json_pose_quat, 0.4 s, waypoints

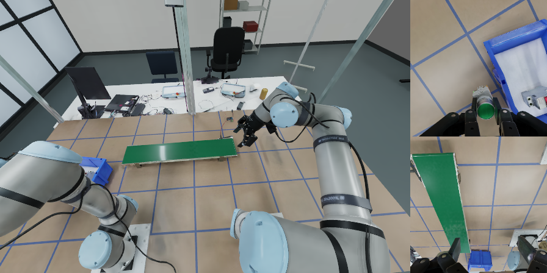R 391 -238 374, -2 50 -87, -100 -2 1, 88. L 276 802 216, 0 0 -100, 87 -50 0, 28. Camera -74 -61 971, 64 -3 -77, -7 -100 -2
{"right": {"position": [0.391, -0.238, 0.374], "rotation": [0.178, -0.687, 0.679, 0.188], "gripper": 0.088}, "left": {"position": [0.276, 0.802, 0.216], "rotation": [0.000, 0.866, 0.500, 0.002], "gripper": 0.028}}

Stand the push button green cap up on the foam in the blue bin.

{"right": {"rotation": [0.179, -0.687, 0.679, 0.187]}, "left": {"position": [0.410, 0.768, 0.198], "rotation": [0.001, 0.866, 0.500, 0.000], "gripper": 0.000}}
